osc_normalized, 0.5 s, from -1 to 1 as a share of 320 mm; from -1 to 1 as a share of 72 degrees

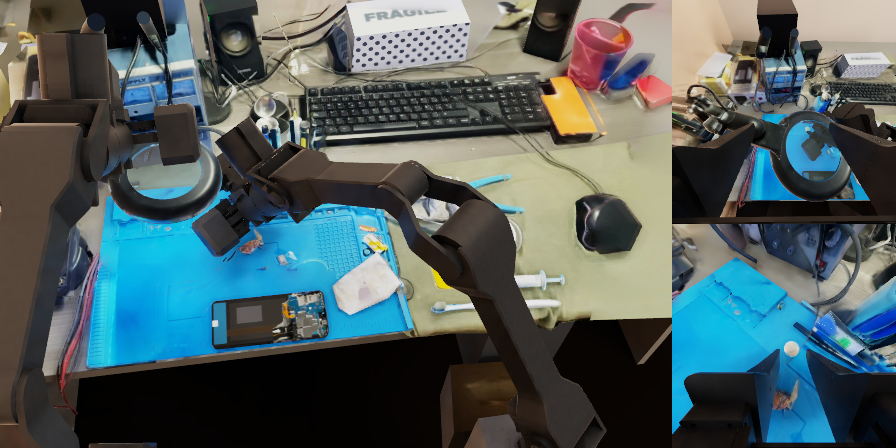R 430 114 34, 47 39 -79, 63 -77 0, 31. L 343 221 302, 75 -1 -66, 1 -100 2, 86. Camera -223 53 859, 59 -8 -80, -14 -99 0

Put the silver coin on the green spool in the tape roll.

[0.027, 0.021, -0.049, -0.001, 0.001, 0.000, 0.30, 0.000, 0.000, 0.000, 0.000, 0.000, 0.000, -1.00]
